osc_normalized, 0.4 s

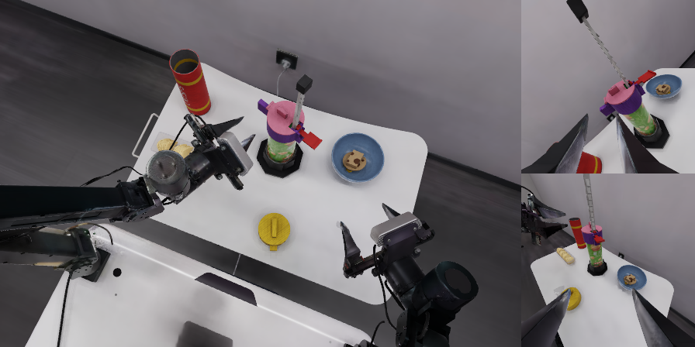R 257 -211 242, 69 64 -34, 68 -73 0, 87. L 339 62 266, 90 -43 -12, -41 -70 -58, 39. Camera 75 -68 912, 28 10 -95, 34 -94 0

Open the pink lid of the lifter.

[0.000, 0.000, 0.000, 0.000, 0.000, 0.000, -1.00, 0.015, -0.083, 0.044, -0.310, 0.279, 0.134, 0.14]
